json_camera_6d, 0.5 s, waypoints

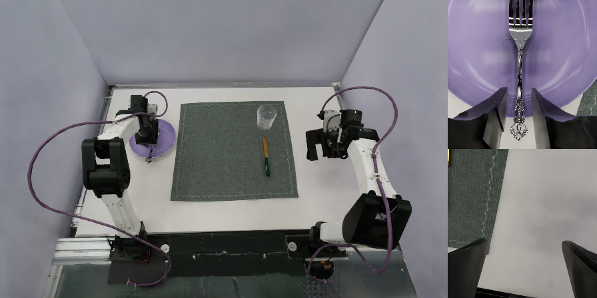R 357 11 933, -12 4 99, 98 -18 12, 91. L -301 -22 1060, -2 18 98, 100 0 2, 30. Camera 953, 1 -51 -86
{"right": {"position": [0.357, 0.011, 0.933], "rotation": [-0.180, -0.984, 0.014, 0.976, -0.177, 0.123], "gripper": 0.091}, "left": {"position": [-0.301, -0.022, 1.060], "rotation": [0.000, -0.984, 0.180, 1.000, 0.004, 0.020], "gripper": 0.030}}

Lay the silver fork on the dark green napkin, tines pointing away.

{"right": {"position": [0.356, 0.011, 0.932], "rotation": [-0.180, -0.983, 0.014, 0.976, -0.177, 0.125], "gripper": 0.091}, "left": {"position": [-0.302, -0.007, 1.082], "rotation": [-0.001, -0.974, 0.225, 1.000, 0.002, 0.010], "gripper": 0.030}}
